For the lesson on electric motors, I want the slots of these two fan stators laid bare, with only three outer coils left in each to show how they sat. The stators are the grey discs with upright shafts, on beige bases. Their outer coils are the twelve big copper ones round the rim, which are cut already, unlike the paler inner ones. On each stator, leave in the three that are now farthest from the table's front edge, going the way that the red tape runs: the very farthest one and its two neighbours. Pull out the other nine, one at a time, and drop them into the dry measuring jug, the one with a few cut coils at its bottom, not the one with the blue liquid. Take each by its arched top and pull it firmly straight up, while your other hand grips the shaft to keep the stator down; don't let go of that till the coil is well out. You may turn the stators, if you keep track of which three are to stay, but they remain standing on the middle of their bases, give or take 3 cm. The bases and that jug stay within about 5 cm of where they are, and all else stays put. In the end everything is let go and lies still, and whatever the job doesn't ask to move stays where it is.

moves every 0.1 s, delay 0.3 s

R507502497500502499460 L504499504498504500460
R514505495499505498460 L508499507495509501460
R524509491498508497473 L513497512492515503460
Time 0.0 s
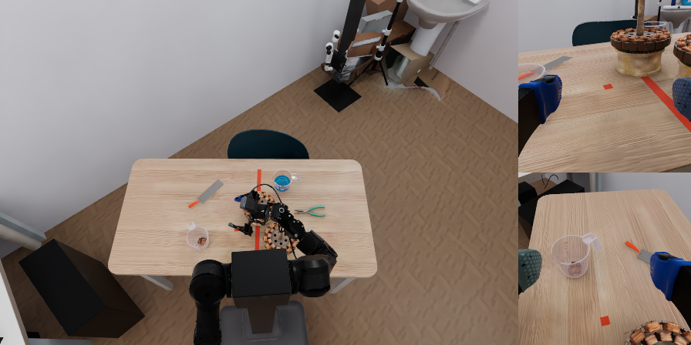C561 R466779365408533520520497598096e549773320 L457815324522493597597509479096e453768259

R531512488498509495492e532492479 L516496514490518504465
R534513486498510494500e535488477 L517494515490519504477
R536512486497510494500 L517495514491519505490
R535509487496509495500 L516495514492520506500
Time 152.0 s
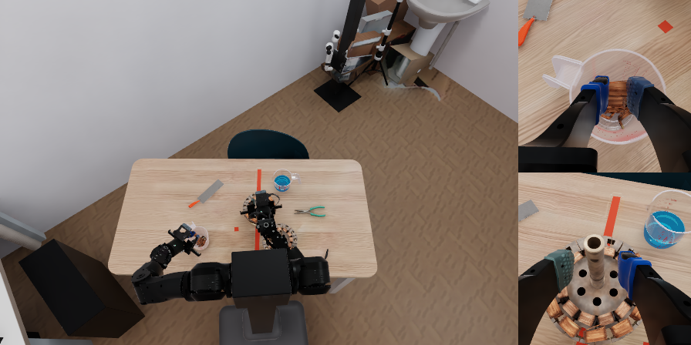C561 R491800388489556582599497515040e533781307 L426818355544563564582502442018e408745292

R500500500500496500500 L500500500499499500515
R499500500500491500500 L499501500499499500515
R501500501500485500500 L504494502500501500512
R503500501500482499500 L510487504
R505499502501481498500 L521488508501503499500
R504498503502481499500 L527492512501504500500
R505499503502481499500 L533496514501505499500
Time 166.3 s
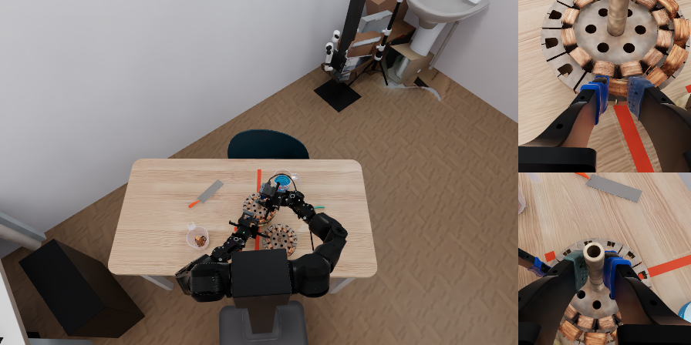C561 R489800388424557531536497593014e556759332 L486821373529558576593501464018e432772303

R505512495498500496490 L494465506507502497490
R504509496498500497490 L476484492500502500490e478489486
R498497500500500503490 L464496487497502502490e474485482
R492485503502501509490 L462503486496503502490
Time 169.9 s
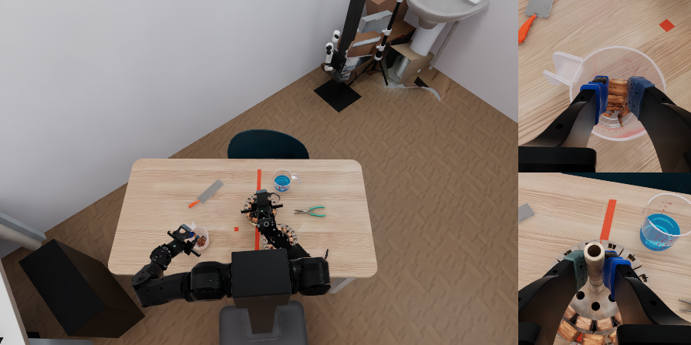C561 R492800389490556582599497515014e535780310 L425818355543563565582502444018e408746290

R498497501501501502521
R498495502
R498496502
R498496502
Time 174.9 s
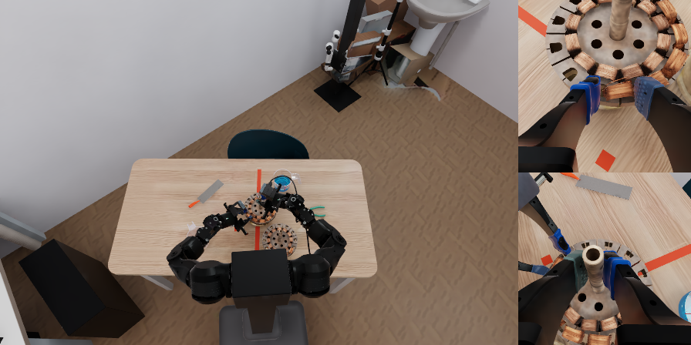C561 R490800388427557538545498589014e555765327 L480819378565558549559501420031e426764314

R506509497499500496490 L500506498
R506509497499500497490 L500506498
R506509497499500497490 L500505498
R505509497499500497490e505494503 L500504498
R505509497499500496490e505494504 L500503497499500501469
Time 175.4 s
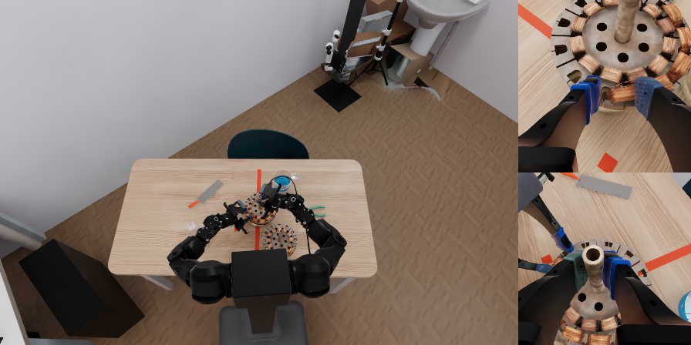C561 R490800388427557538545498589014e556765328 L480819379564557551561502421031e427764315

R506509497498499496490 L500503496499500501469
R506509497498499496490 L500503497499500501483
R506509497498500496490 L499504497
R506509497498500496490 L500499499500500500500
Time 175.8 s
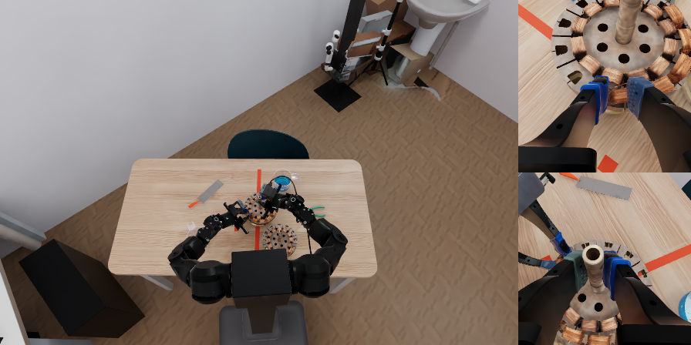C561 R490800388427557538545497589014e556764328 L480819379565556552562501421000e427764315

R506510497498500496490 L502494500501500498500
R508512496498500495490 L506486505503500494500
R509514495497500494490 L509480509505499491500
R509514495497500494490 L506478507503499494500
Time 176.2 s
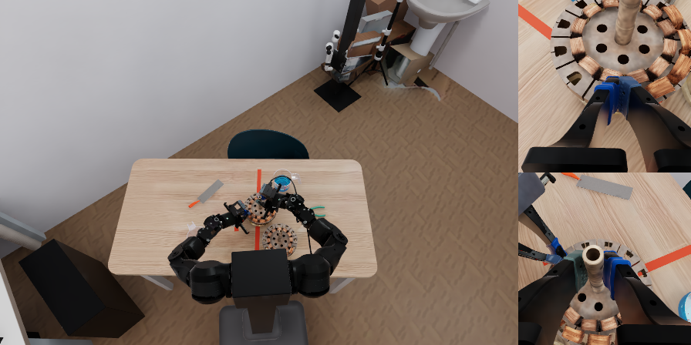C561 R490800388427557538544497590014e556763328 L481819379565556552561501421000e427764315

R508514495497500494490e505494503 L502479502
R507511496498500496490e505494503 L487481494500499501500
R506508497499500497490 L473485490500497502500
R505508497499500497490 L464494486499495503500
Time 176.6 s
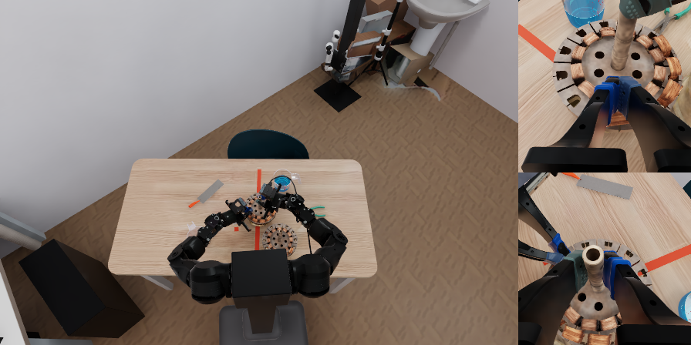C561 R490800388427557538545498589014e557763329 L484812381569549553562499421000e425763313

R506509497499500497490 L461503483498495504500
R505509497498500497490 L461505482497495504500
R505509498498500497490 L462505483497494503500
R505509498498500497490 L463504483498494503500
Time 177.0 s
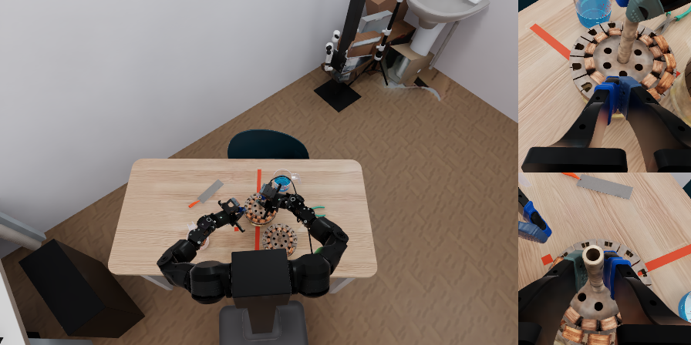C561 R490800388427557538544498590014e557762329 L475807378566550556565500424000e419760309

R505509497499500497490 L463505483498495503500
R505509497499500497490 L462505483497495503500
R505509497499501497490 L462505483497495503500
R505509497499501496490e503495502 L463505482497495503500
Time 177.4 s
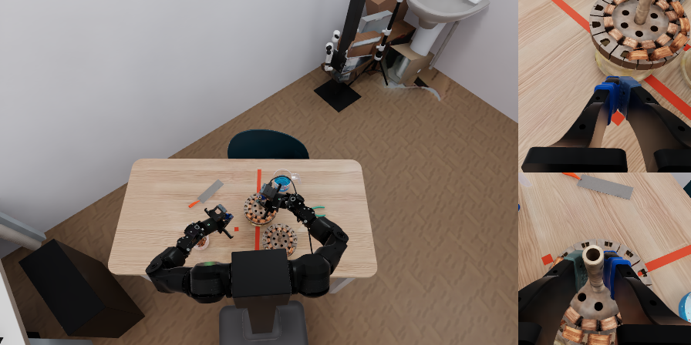C561 R490800388427557537544498590014e557762329 L459809371559554560571501430000e413754301

R505509497498500496490e503495502 L463505482497495503500
R506509497498499496490 L463504483497495503500
R506509497498500497490 L462505483497494503500
R506509498499500497490 L475503489498496502500
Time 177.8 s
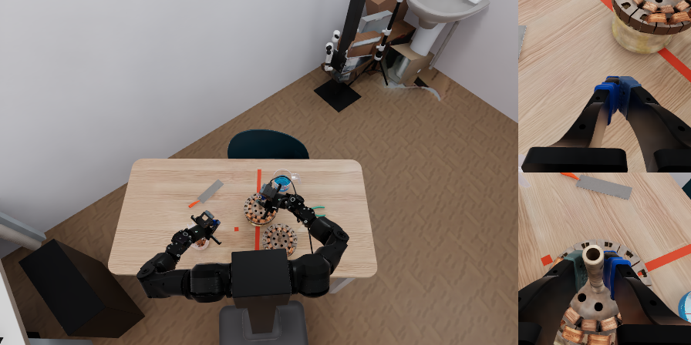C561 R490800388427557538545497589014e558761330 L446811364553558562575501434000e409748296

R505509498499500497490 L478504490498497502500
R505509498498501497490 L479503490499497501500
R505509498498501497490 L476505489498497502500
R505509498498501497490 L485503492
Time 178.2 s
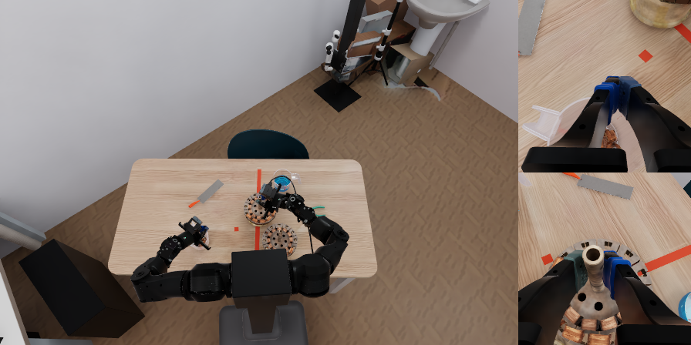C561 R490800388427557537544497590014e558761330 L436812360549560563579501439000e407743293

R505509498498501497490 L489504495499498501500
R505509498498501497490 L490506495
R505509498499501497490 L489507494
R505509497498500497490 L491506495499499501500
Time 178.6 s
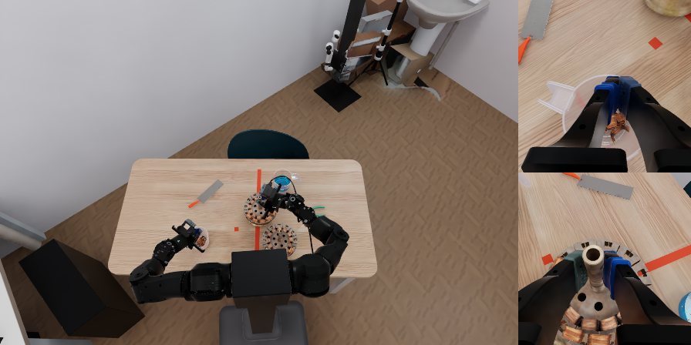C561 R490800388427557537544498590014e558761330 L430813358545561564581502441000e407742292

R506509498498501497490 L497504496
R505509498499501497490 L499505497
R506509498498501497490 L498507498
R505509498498501497490 L498508498
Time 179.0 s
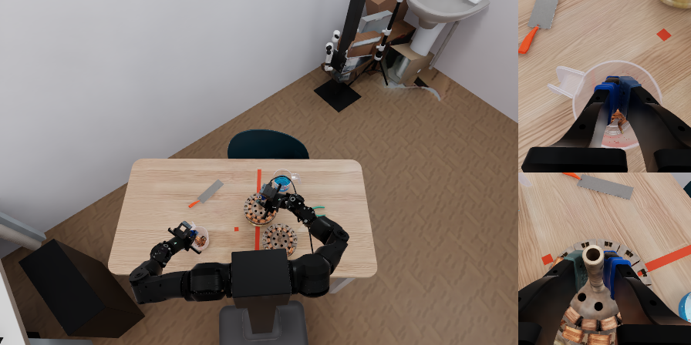C561 R490800388427557537544498590014e558761330 L426815356544563565582502443000e407743292

R505509498498501497490 L499507498
R505509498499500497490 L500504499
R505509497499500497490 L501502499
R505509498498501497490
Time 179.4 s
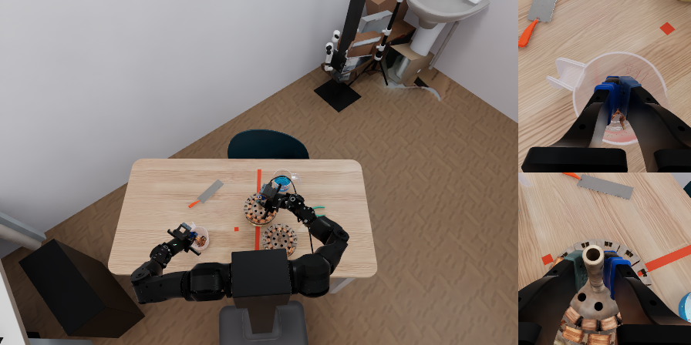C561 R490800388427557537544498590014e558761330 L425817355543563565582502443000e407744292

R505509498498501496490
R505509498499501496490
R505509497499500497490
R505509497499500497490
R506509497499500497490
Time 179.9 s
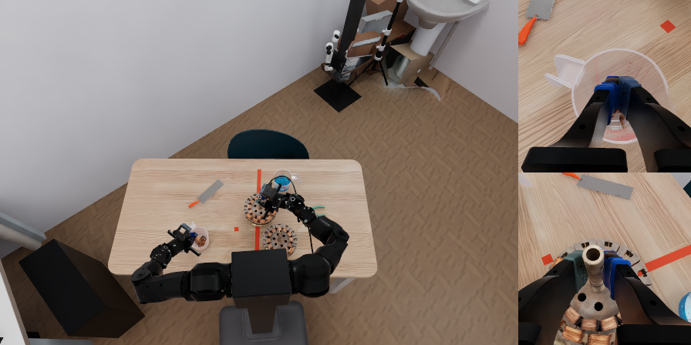C561 R490800388427557538544498590014e558761330 L425818355543563565582502443000e407745293

R506509497498500497490 L505494502500501500531
R506509498498501497490 L510488504500502499531
R505509498498501497490 L520487508501503499522
R505509498498500497490 L526491512501504500500
R505509498499500497490 L533493515502505499500
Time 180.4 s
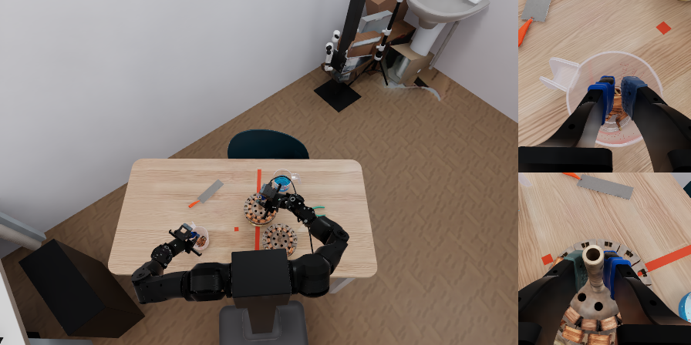C561 R490800388427557537544497590014e558761330 L429817355546563563581500441027e407744293

R505509497499501497490 L535495517502505498500
R505509497499501497490 L536497516502506498500
R505509498499501497490 L537496517502506499500
R505509498498500497490 L537496517502505499500
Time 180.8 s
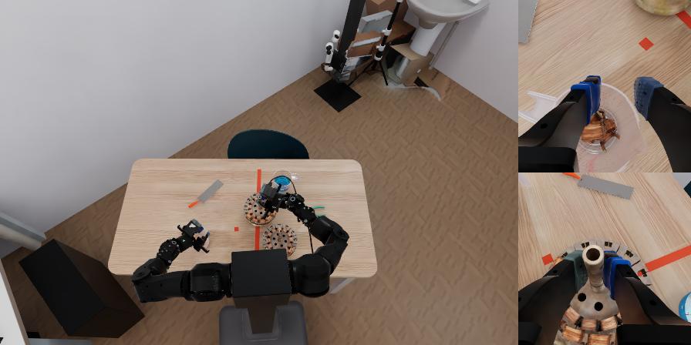C561 R490800388427557537544498590014e558761330 L439815359549563560577500437031e408746294

R505509497498500497490 L537496517502505498500
R505509498499501497490 L537497516502505498500
R505509498499501497490 L537497516502506498500
R505509497498501497490 L537497516502506498500
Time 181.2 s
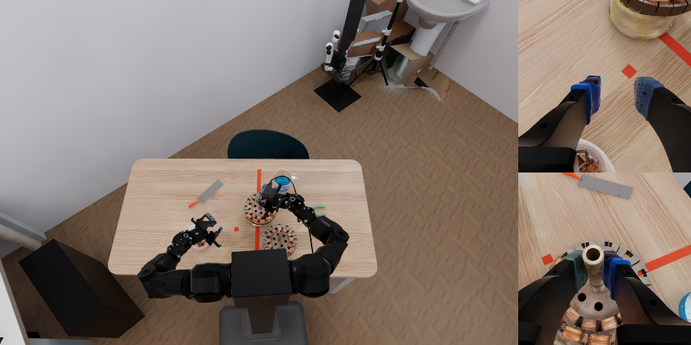C561 R490800388427557537544498590014e558761330 L452814365554561558573501431031e411751299

R505509497499501496490 L536497516502505498500
R505509498499501497490 L522498510501503499500
R506509497498500497490 L519499509501503499500
R506509497498500497490 L518501510500503500500
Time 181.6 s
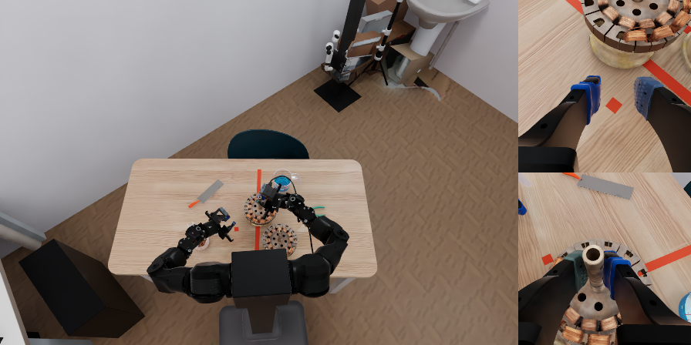C561 R490800388427557537544498590014e558761330 L464814370559559555568501426031e415756303

R506509497499500497490 L521501510501503500500
R505509497499500497490 L514499507
R506509497498500497490 L510502505500501500500
R506509498498500497490 L507504506500501500500
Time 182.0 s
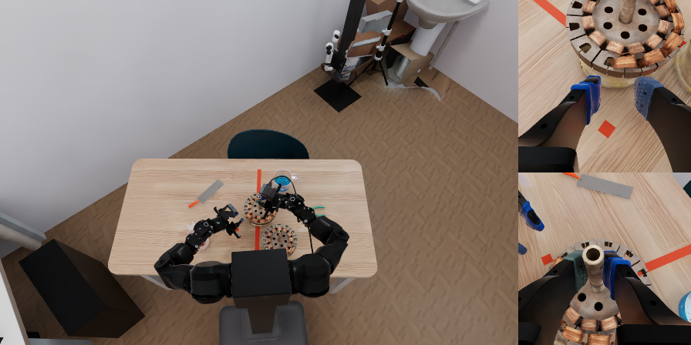C561 R490800388427557538544497590014e558761330 L473814374563557553564501423031e419760308

R506509498498500497490 L509504505
R505509498499501497490 L508503505
R505509498499501497490 L505501503
R505509498498501497490 L503503503
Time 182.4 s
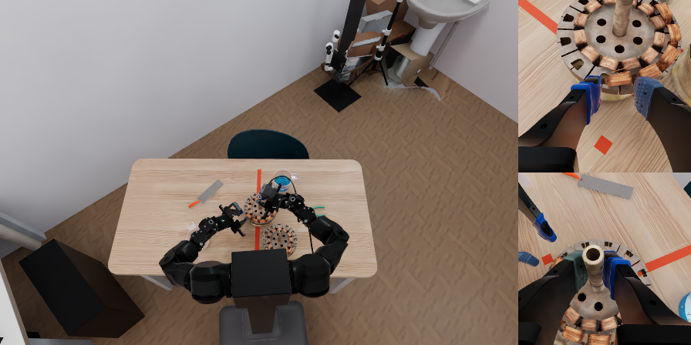C561 R490800388427557537544498590014e558761330 L477815376563557552563501422031e422762310

R505509498499501497490 L503505504
R505509498499501497490 L504505504
R505509498499501497490 L505504504
R505509498499501497490 L502502502
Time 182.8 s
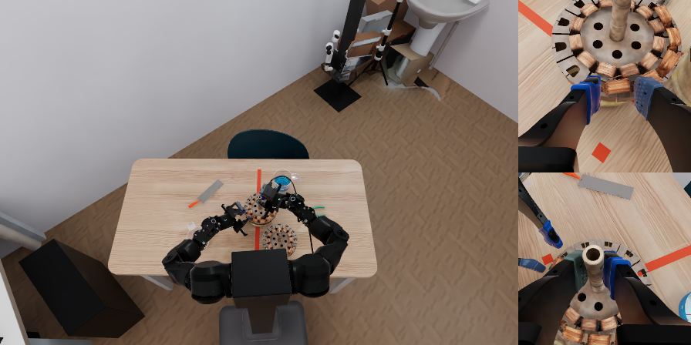C561 R490800388427557537544498590014e558761330 L479817376564558551563501422031e424763312

R505509498499501497490
R505509498498501497490
R505509498499501497490
R505509498499501497490
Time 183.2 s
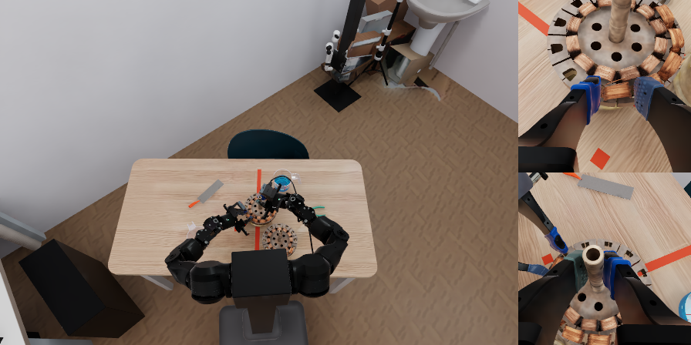C561 R490800388427557537544498590014e558761330 L480818377564557551562500422031e425764312

R505509498499501497490
R505509498498501497490
R506509498499501496490
R505509498499501497490 L500502501500501500500
R505509498499501497490 L500504501
R506509498498501497490 L500504500
R506509498498501497490 L501503499
R505509498499501497490 L501504499
R505509498499501497490 L501507499
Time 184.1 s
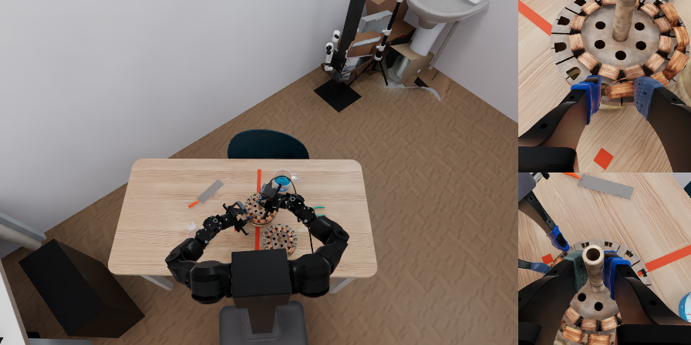C561 R490800388427557537544498590014e558761330 L479818378564557552563501422031e425764313

R505509498498501497490 L501508499
R505509498498501497490 L501508499
R505509498499501497490 L501505499
R505509498499501497490 L502503499
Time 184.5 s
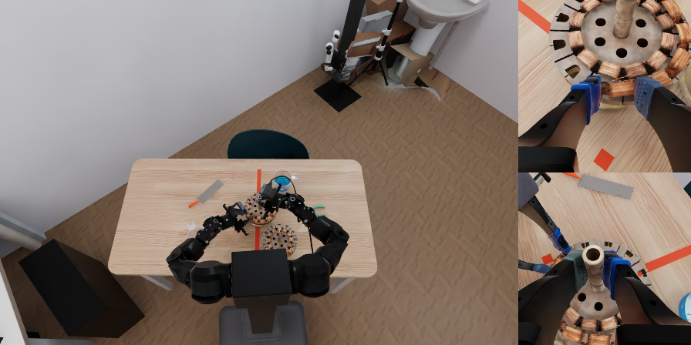C561 R490800388427557537544498590014e558761330 L479820378564557552562501422031e426764313

R506509498499501497490 L501502498
R505509497499501497490 L501503498
R505509498499501497490 L500502498
R506509498498500497490 L500502498
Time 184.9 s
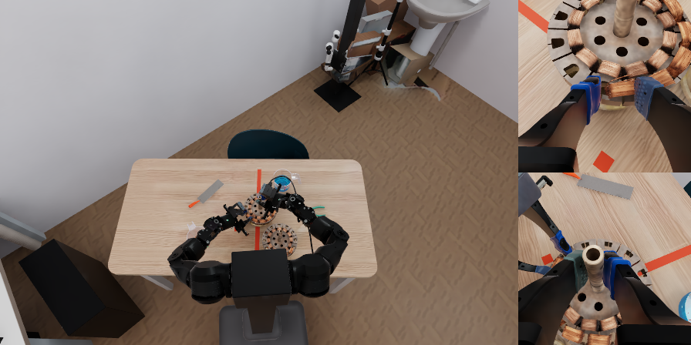C561 R490800388427557537544498590014e558761330 L480821378564556552562501422031e427765314

R505509498498500497490 L500502498
R505509498499500497490 L500502499
R505509497499501497490
R505509498499501496490
